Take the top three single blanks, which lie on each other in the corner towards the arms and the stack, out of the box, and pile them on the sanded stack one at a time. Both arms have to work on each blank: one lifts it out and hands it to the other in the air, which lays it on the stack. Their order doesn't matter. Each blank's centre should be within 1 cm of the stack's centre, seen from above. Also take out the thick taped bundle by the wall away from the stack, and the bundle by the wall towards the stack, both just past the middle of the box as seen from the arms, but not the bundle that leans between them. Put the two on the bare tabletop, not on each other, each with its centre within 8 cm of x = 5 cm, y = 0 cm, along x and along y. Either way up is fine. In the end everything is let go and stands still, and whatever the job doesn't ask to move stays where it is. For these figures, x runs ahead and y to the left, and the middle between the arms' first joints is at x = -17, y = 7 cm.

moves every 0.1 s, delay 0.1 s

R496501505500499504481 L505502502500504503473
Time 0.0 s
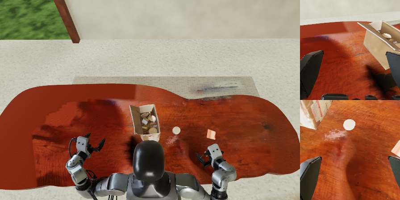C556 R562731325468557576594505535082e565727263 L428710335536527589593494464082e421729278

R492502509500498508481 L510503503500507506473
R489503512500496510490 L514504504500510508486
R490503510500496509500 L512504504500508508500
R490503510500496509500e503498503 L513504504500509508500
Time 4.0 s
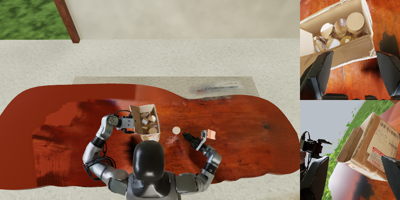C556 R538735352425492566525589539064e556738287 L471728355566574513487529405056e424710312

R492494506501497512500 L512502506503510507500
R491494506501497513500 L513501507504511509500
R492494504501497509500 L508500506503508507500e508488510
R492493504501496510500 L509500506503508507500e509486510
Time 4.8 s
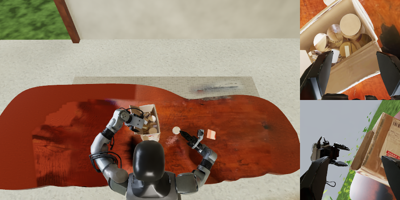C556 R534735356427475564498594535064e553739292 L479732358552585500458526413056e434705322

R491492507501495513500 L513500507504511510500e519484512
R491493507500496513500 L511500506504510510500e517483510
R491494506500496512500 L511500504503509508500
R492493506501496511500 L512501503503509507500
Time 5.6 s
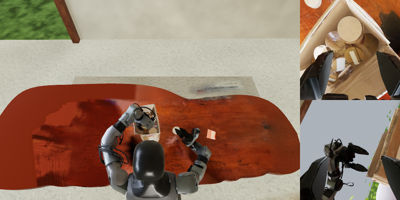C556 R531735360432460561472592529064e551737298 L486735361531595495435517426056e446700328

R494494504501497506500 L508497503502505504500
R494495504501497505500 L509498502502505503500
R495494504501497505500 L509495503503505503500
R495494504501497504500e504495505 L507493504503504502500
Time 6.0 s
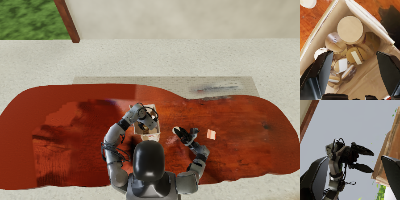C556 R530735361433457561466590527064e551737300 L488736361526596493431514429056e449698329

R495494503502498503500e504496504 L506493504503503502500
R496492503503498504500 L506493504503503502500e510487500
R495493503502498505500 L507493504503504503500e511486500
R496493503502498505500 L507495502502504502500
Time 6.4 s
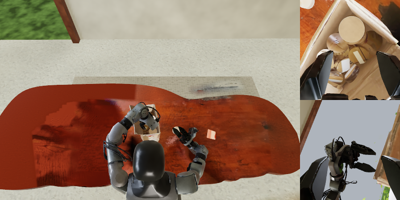C556 R528735361434455560462589524064e552736301 L489736362521598494427511433056e453696330

R497492504502498504500 L507497502502503502500
R496493504502498504500 L507494503503503502500
R495494504502498504500 L507493504503503502500
R496494503502498504500 L506493504503503502500
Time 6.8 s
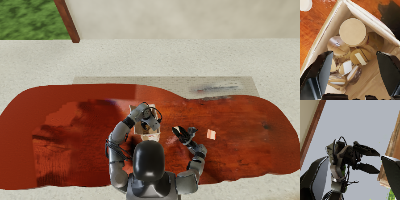C556 R528735362436452560457587524064e551735303 L491737362518598492424509435056e457695330

R495494503501498504500 L506493504503503502500
R495494503501498504500 L506493504503504503500e514490499
R495493503502498503500 L505492504503503502500e512489498
R496493503502498502500 L504493503
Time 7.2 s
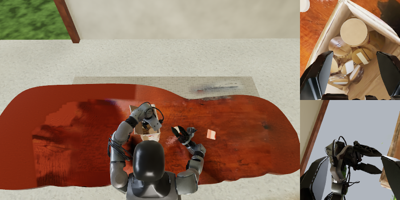C556 R528735363438450560453586522064e550735304 L492737363512599493421506439056e460695330

R497494502 L503494502
R497494502 L504493502
R497493502503499500500 L504492503
R498493502503499500500 L504492503
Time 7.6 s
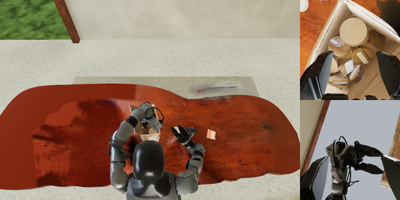C556 R527735363437450560452585521064e550734305 L492737363512599493421505439056e461694330

R499494501 L503494502
R499495500 L503496501
R500497500 L502497500
hold
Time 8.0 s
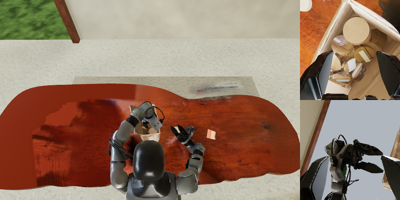C556 R527733363437449558452585523064e550734306 L492736363513599494421507439056e461693330

hold
hold
hold
L499513498495501497500
L499523497491502494500
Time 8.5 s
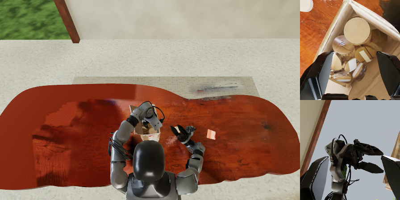C556 R527733363437448558452585523064e550734306 L493736363514599493421507439056e462695330

L498522498491502494500
L500517499495501495500
L500516499497500497500
L501517497497500498500
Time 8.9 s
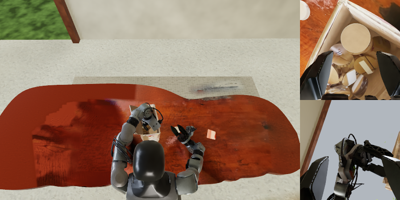C556 R527733363437449558452585523064e550734306 L492743363520597485420507440056e465700330

L502514497497501498500
L501511498
L500510499
L499510499
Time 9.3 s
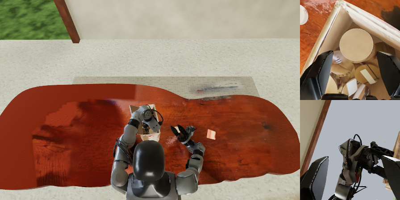C556 R527733363437449558452585523064e550734306 L493747362523596482420508440056e468704330

L500510498
L500511498
L499509498
L498507499
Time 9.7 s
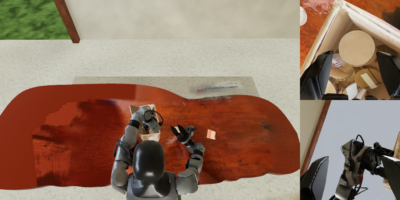C556 R527733363437449558452585523064e550734306 L494750361523595482420508440056e469705330

L498505499
L498505499
L498505499
L498505499
L498503499
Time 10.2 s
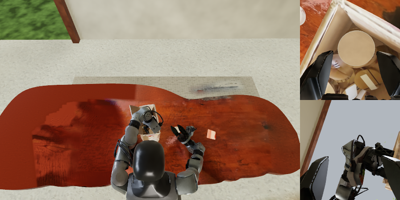C556 R527733363437449558452585523064e550734306 L494750361523596482420508440056e469706330

L499502499
hold
hold
hold
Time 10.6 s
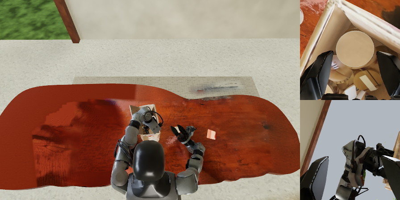C556 R527733363437449558452585523064e550734306 L494751361522596482420507440056e469706330

hold
hold
L500501500
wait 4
L500500500500500500488
L500500500500500500488
L500500500500500500493
L500500500500500500495
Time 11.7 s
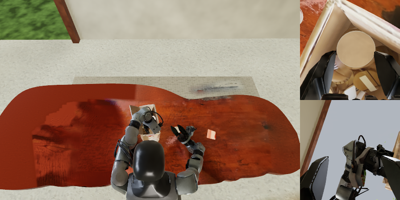C556 R527733363437449558452585523064e550734306 L494751361522596482420507440049e469706330

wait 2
L500500500500500500506
hold
L498493501
L497485503
L496474505
L496467506
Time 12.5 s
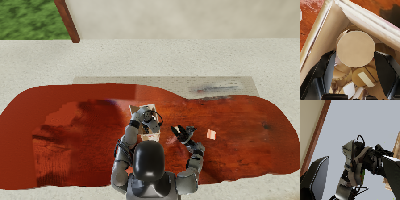C556 R527733363437449558452585523064e550734306 L492749362521596482420506441049e468705330

L497477504
L501490500
L503498499
L502497501
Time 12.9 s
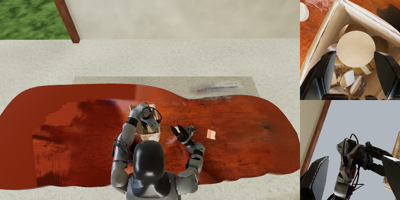C556 R527733363437449558452585523064e550734306 L491742362522596482420507440049e466701330

L501497502
L501498502
L501499502
hold
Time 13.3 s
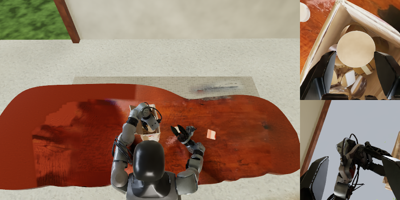C556 R527733363437449558452585523064e550734306 L492742363522596483420508440049e464699330

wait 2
L499489502505499502500
L497478504510498504500
L502476501508497500500
L510482496504497494500
L515484496500495486500
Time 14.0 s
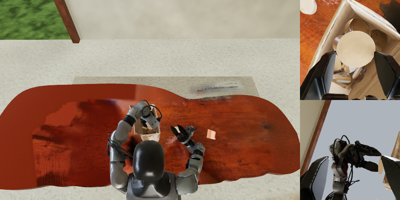C556 R527733363437449558452585523064e550734306 L491734363522597493423513438049e458693330

L519482495498495481500
L522483495496495478500
L522485496495495478500
L523489496494495478500
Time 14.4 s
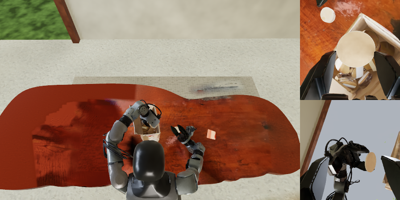C556 R527733363437449558452585523064e550734306 L496729362544589493432528432049e453692329

L523491496494496478500
L523496497492496478500
L524498498491497478500
L524501499491497478500
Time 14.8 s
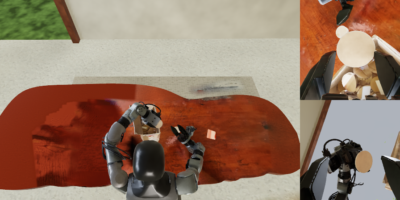C556 R527733363437449558452585523064e550734306 L503729361565575488444537426049e452697329

L524501499492497478500
L523501498492497478500
L523499498492497478500
L521496498493497479500
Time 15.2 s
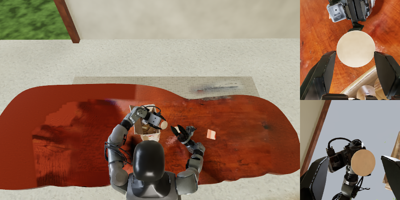C556 R527733363437449558452585523064e550734306 L511732360582556484456541420049e453704330

L518495499495497482500
L514494499497497485500
L512496499498498490500
L511497499499499493500
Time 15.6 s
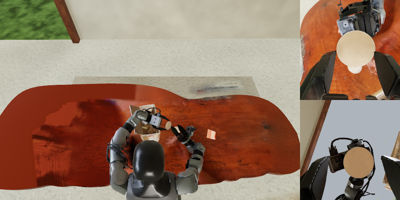C556 R527733363437449558452585523064e550734306 L516732360590541485466543417049e456709330

L510499499499499495500
L508500500499499495500
L508501500498499495500
L507500500499499496500
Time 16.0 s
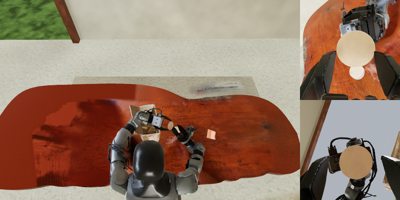C556 R527733363437449558452585523064e550734306 L519733360591537485468544416049e457711329

L503499500499499497500
L502498500
L501499500
hold
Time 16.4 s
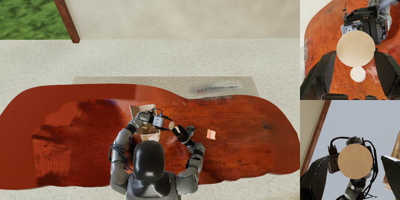C556 R527733363437449558452585523064e550734306 L520733360592536485469544416049e458712329

hold
hold
hold
hold
hold
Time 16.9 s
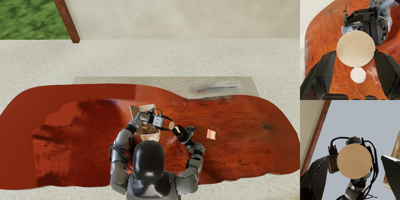C556 R527733363437449558452585523064e550734305 L520733360593535485470544416049e458712329

hold
R498499500
R497499500
R496496500
R497495500
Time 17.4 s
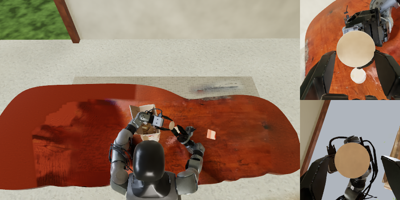C556 R526733363437449559452585522064e550735305 L520733360593534485470544416049e459712329

R497495500
R497495500
R496496500
R496496499
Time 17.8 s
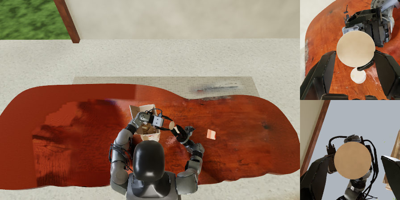C556 R525733363437449559452585522064e549736303 L520733360593534485470544416049e459712329

R496495500
R497495500
R497495500
R498496499
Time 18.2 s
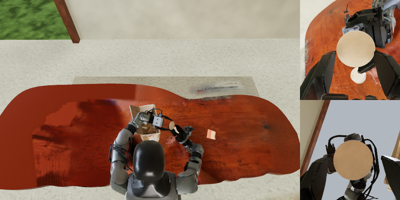C556 R523732363437449559452585522064e548737303 L520733360593534485470544416049e459712329

R498497499
R500497500
R500498500e504499499
hold
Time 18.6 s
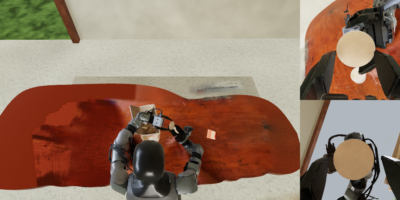C556 R523731363437449558452585523064e548737302 L520733360593534485470544416049e459712329

hold
hold
hold
hold
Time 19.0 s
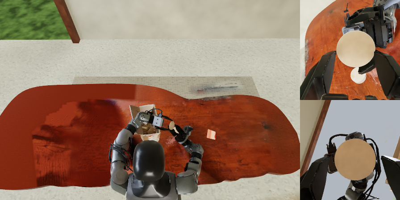C556 R523731363437448558452585523064e548737302 L520733360593534485470544416049e459712329

hold
hold
R500500500500500499479
R500500500500500499479
